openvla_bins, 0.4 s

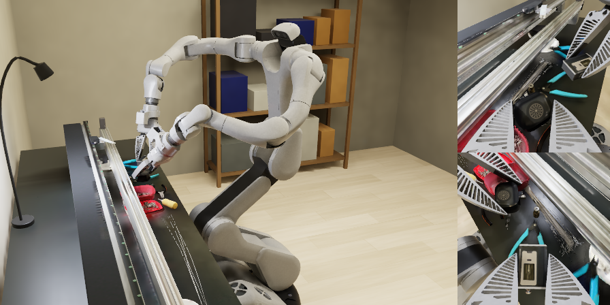R -364 31 2094, -11 99 -2, -95 -10 28, 55. L -349 84 1949, -59 55 59, 60 -18 78, 73. Base. Camera 818, 0 -94 -34

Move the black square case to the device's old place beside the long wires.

128 128 128 128 128 128 30 129 127 129 129 128 128 68 128 128 128
